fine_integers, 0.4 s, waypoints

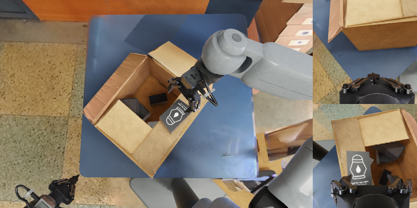R 411 -250 420, 2 32 -95, 100 -6 0, 89. L 465 203 327, 16 -37 -92, -99 -10 -13, 0. Camera 357 -101 1138, 13 -12 -98, -68 -74 0
41120,-25023,41992,-21071,-19850,-3542,8940,46482,20347,32672,21414,-19879,5597,0

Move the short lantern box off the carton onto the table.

39513,-24373,42080,-21082,-20856,-2897,8940,47084,20415,33610,20827,-20639,4613,0
